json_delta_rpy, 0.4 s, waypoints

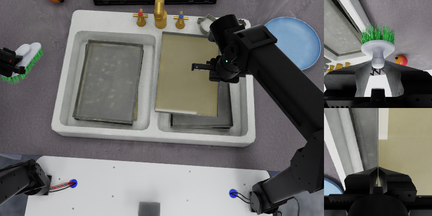R 321 -172 107, 17 3 -98, 1 100 3, 2. L 286 345 216, 52 -19 -83, 33 94 -1, 23. Camera -14 -32 816, 31 2 -95, 7 -100 1

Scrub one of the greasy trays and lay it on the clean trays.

{"right": {"position": {"x": -8.2, "y": -42.7, "z": -31.7}, "rotation": {"roll": -0.7, "pitch": 0.1, "yaw": 1.5}, "grip": 0.00}, "left": {"grip": 0.00}}
